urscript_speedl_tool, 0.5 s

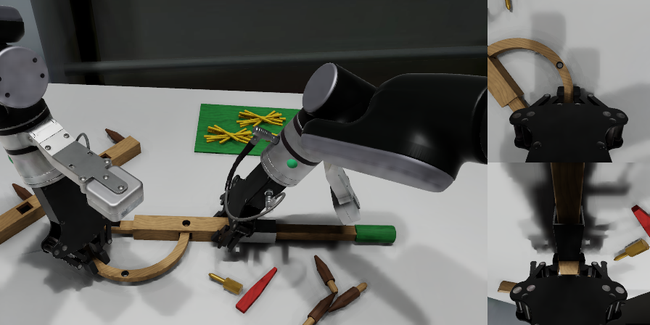R -3 559 437, -50 87 0, 0 0 -100, 24. L -157 553 374, 27 94 -21, -60 0 -80, 12. Camera 577, 3 71 71, 100 -5 0

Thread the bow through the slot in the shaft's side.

speedl(in_tool([0.000, 0.000, 0.000, 0.00, 0.00, 0.00]), a=5) # right
rq_move(255) # right
speedl(in_tool([0.012, -0.015, 0.005, 0.11, 0.00, -0.32]), a=5) # left
rq_move(255) # left
